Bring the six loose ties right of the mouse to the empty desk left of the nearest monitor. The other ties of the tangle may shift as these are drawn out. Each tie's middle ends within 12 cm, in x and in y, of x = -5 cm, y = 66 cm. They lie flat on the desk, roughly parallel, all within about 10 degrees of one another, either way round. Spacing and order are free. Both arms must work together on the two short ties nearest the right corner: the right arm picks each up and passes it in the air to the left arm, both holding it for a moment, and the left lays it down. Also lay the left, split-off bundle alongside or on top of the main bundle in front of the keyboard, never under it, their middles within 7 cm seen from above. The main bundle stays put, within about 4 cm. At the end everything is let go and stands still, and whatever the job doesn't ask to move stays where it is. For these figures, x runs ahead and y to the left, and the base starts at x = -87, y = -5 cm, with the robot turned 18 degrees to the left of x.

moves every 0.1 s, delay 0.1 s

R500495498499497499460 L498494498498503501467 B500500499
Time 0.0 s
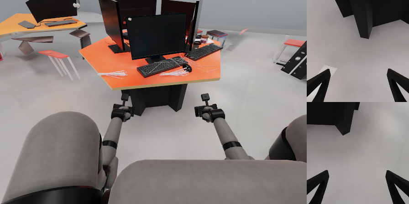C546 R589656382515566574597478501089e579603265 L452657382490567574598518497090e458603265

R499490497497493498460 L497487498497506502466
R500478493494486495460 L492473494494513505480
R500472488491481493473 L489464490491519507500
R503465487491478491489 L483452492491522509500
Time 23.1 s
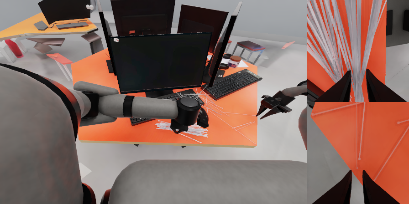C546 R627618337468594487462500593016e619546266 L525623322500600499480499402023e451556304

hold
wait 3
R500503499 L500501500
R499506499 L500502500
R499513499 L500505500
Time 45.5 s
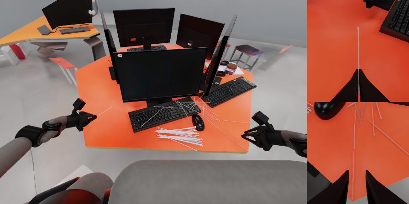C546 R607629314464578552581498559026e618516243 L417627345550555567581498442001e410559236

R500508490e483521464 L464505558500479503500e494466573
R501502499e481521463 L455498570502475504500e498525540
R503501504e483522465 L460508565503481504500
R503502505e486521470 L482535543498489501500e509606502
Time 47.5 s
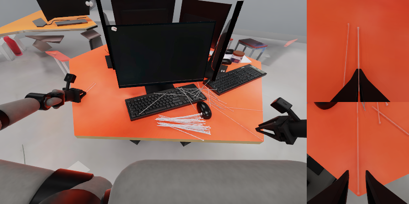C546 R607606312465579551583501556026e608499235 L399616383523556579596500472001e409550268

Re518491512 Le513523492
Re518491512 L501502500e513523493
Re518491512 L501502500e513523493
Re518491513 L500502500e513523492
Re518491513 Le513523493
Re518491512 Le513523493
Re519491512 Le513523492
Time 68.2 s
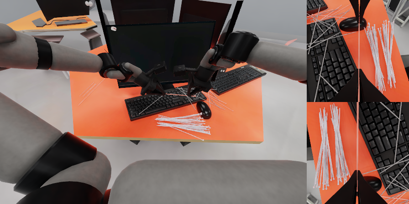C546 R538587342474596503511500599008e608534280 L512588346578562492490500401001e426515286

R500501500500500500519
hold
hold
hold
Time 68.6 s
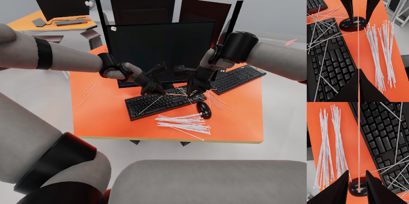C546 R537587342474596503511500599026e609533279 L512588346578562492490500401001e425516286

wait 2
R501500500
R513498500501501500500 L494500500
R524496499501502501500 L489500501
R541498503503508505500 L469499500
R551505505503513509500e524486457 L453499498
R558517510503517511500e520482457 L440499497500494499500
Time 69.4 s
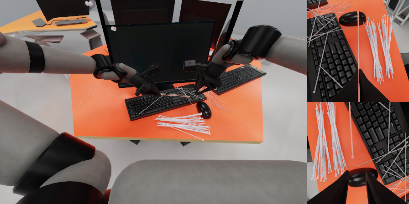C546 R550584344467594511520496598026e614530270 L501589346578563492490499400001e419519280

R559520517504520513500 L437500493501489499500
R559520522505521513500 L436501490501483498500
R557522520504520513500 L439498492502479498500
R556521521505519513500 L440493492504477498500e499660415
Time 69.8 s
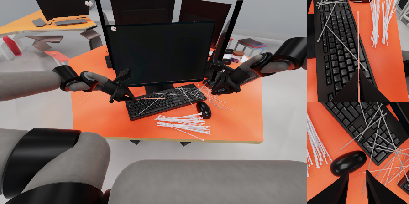C546 R572590352455584528546495589026e618525257 L475595343578562505511494401001e409525264

R555519522506519513500 L428492492506473500500e510681405
R550526520505518511500e502509499 L417496487505469500500e516705397
R542534517504516511500e504514505 L412501476503466500500e523717393
R521527515505510508500e507516509 L405502470502464501500e528726393
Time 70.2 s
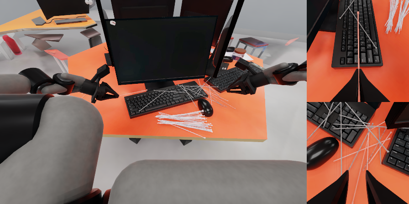C546 R591596358450575542567503574026e617520256 L454588345574561527537496407001e409514253

R506515517507504504500e510514510 L397500469502462503500e531733396
R498510509504501501500e513507508 L397502479502461503500e527736411
R499509504e515501508 L399503491502459503500e523738427
R499504503e517495508 L417506521502460504500e513734458
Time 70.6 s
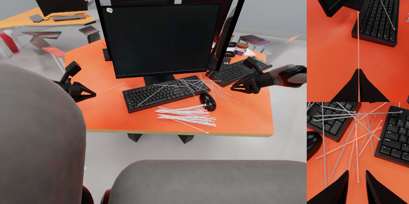C545 R597591362450572548570500572026e618518257 L431585340559562552568496427001e417509243

R499498505e520491509 L443506551503464504500e503729490
R496498505e524488511 L477511566503475502500e498721516
R497500503e527485512 L496530563500481498500e500711530
R499502502e531482513 L493554543495485497500e506697529
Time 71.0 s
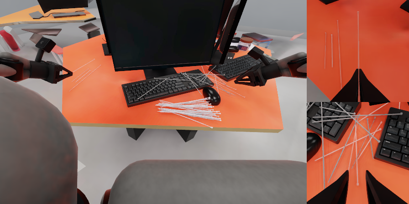C546 R594579356450571549570499572026e612510250 L412569359530558576592504461001e414510241

R498502503e534478515 L484556538494486498500e514679529
R497502503e538474517 L490549521496493498500e521659516
R497502502e542469518 L500546504496499498500e528635503
R498502502e545465519 L499542494495499499500e533617497
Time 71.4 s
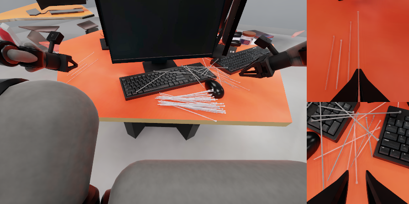C546 R594572362450571549570499572026e609507254 L408577375522561576596500472001e409520256

R498503502e549460521 L499519500e534605496
R497503502e552455522 L501508501e535595496
R498503500e555450523 L501507501e534589497
R499503500e557446523 L502504500e534583497
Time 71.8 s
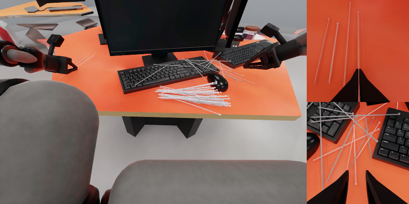C546 R595562364450571550569498572026e607501254 L409571376521561576596500474001e410518256

R499502499e557444523 L501502500e533581497
R499502499e557444523 L501504498e534581497
Re557444523 L501502500e534581497
R499502500e557444524 L502505498e534581497
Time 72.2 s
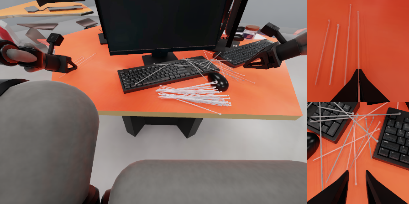C546 R595562364450571550569498572026e607501254 L408571376521561576596501474001e410517256

R499502500e557444524 L502502500e533581497
R500500500 L500500500
L500500500500500500500
L500504499
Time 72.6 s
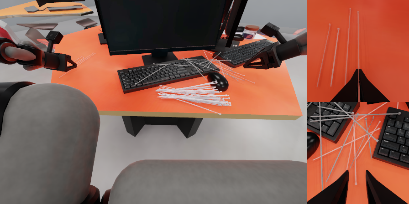C546 R595562364450571549569499572026e607501254 L408570376520561577596501474001e410517256

L502500501
hold
hold
hold
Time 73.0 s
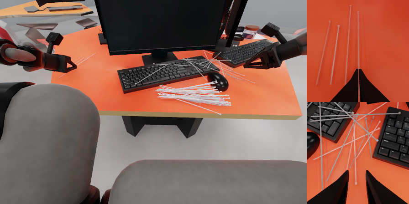C546 R595562364450571549569499572026e607501254 L408570376520561576596501474001e410517256

Re500499500 Le500499500
Re500496501 Le500497501
Re501495501 L501503499e499496501
Re503494502 L498510496e500494501
R498498501e503491502 L499507497e499494501
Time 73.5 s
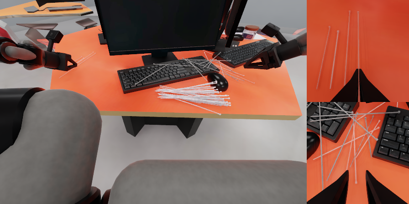C546 R595561364449571549569500572026e607500255 L408571376521561576596500474001e410516257

Re502491502 L500497500e500492501
Re503490502 Le499492500
R500496502e503489502 L500498499e499492501
R501498501e503490502 L499496500e500493501
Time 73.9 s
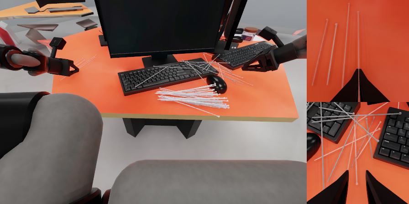C545 R595565363449571549569500573026e608502255 L409573376520561577596501474001e410518256

Re503490502 L500502498e499493501
R500497501e503489502 L501497501e499493502
Re502491502 L500496501e500493501
Re503491502 L499504497e500494501
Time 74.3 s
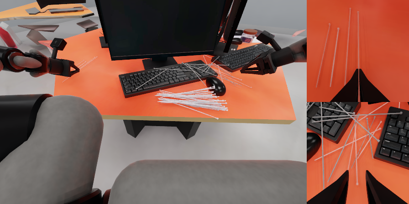C545 R594568365450571549570500571026e605502257 L408575380521560577596501473001e408519260

R500497501e502490502 L500502498e500494501
Re502491502 L500495501e500493501
Re503490503 Le500493501
R499497502e502489503 Le500493501
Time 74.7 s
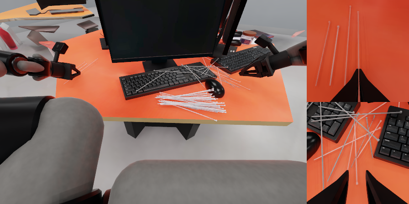C546 R596571362449571549570500572026e608503255 L410580375521562576596500473001e410520257

R501500500e502491502 L500495501e500494501
Re504491503 Le500494501
R499495502e503489502 Le500493502
Re503491502 L499496501e500493502
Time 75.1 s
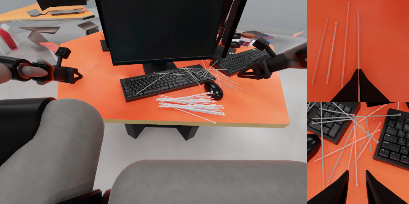C546 R595573361449571549570500572026e607503255 L409581375521560577596501473001e408521257

Re503491503 L499503498e500494501
R500497500e502489503 L501501499e500494502
Re502491502 L499496500e501493501
R500497502e503491503 L500501498e501494501
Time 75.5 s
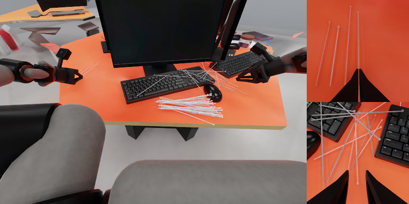C546 R594583362449572548569501572026e607509258 L407589376520560577596501473001e407528258

R499496503e504490504 L501503498e500495501
R499497501e503489504 Le501494501
R501502499e503491503 L500497500e501494501
Re504491504 Le501494501
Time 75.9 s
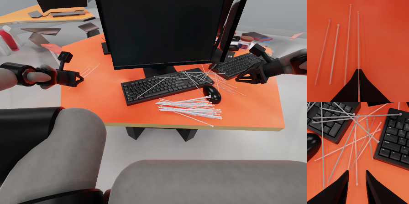C546 R591579361449571549569500572026e604504257 L404587374520561577596501474001e404524256

R500497501e503489503 Le501494501
Re502491503 L500498500e502494501
Re503491503 Le501495501
R500494503e502489503 L500500498e502494501
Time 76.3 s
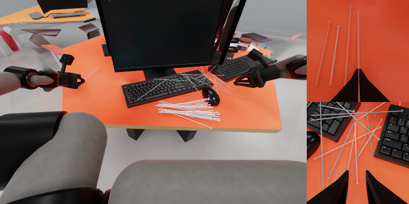C546 R594580357449571549569500572026e608504254 L408588370521561577596501473001e407524254

Re502491503 L500498499e502494501
Re503491503 L501498500e502495501
R500496501e503490503 L500499498e502494501
Re502491503 Le502495501
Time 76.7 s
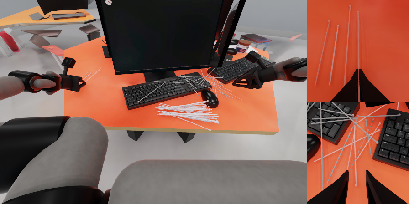C546 R596585364449571549570500572026e609506262 L410593379521561576596501472001e408528263

Re503491504 Le502495501
R500496503e504490504 L501497501e502495501
R500494503e503489504 L500499498e502494501
Re503491504 L499500498e503494501
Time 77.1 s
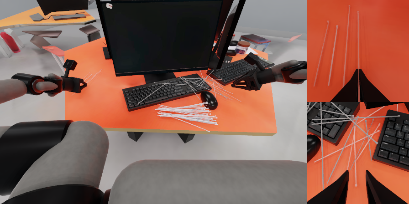C546 R595588363449571549569500572026e609509262 L409597375521561577596501473001e408531259

Re504491504 Le503495501
R500497500e503490503 Le503494501
Re503491503 L498500499e503495501
Re503492504 L498499500e503496501
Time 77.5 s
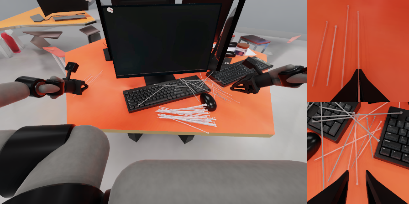C545 R597591363449571549570500572026e610509263 L411598377522560577596501472001e409531261

R500496502e502491504 L497501497e503494501
Re502492504 L497500498e504495501
Re503492504 L498497501e504496501
R499497502e504491504 L498498500e503496501
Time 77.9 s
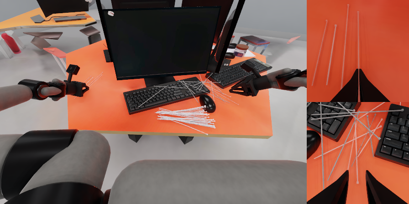C546 R595592367449571548570500572026e608508269 L409599381521561577596501473001e407531266

R500495502e503490504 L498501497e504494501
Re502492504 L498501498e504495501
Re503492505 L499497501e504495501
R499497502e504491505 L499497501e504496501
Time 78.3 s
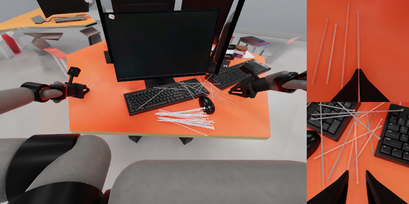C546 R596596362449571548569501572026e610510265 L410603376521560577596501473001e408534261

R500494503e503490504 L497501497e504494501
Re503491504 L497501498e504495501
Re504492505 L498499500e504497501
Re503491504 Le504494501
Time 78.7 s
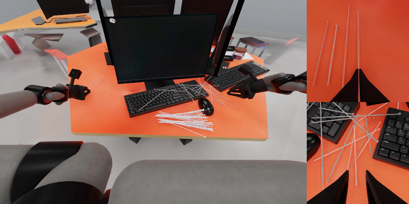C546 R593593364449571549569500572026e608507268 L407602376521561577596501473001e406532262

Re503492504 L499500498e504495501
Re503492504 L498499500e504496501
R499498502e504491505 Le504497501
R500495502e503490505 Le504494501
